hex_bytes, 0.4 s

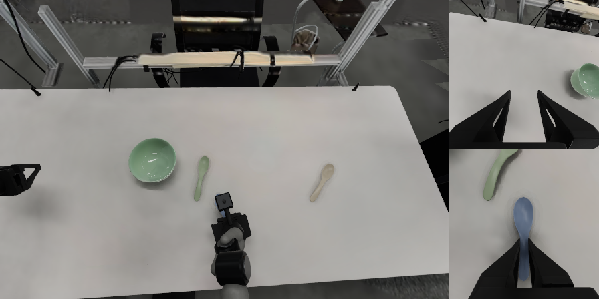R 33 750 79, -14 88 45, 95 -1 30, 14. L -508 607 193, 10 73 67, 99 -17 3, 49. Base. Camera 772, 3 92 39, 100 -4 0

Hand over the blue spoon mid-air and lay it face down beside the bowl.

92F7EE6517F28367F2FFF800800800800800800737800800800
